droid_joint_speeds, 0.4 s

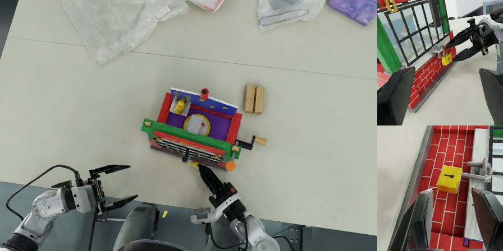R joints -1 -47 37 -26 -64 -1 -3, 231 -35 56, 67 71 -19, 10 17 98, 36. L joints 27 61 -3 -17 -39 -42 -45, 171 120 118, 43 -90 -3, -88 -42 -23, 60. Camera 141 -16 837, 24 4 -97, 17 -98 0

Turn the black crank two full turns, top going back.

[0.08, -0.07, -0.04, -0.05, 0.02, -0.01, -0.05, 0.56, 0.00, 0.00, 0.00, 0.00, 0.00, 0.00, 0.00, 0.28]
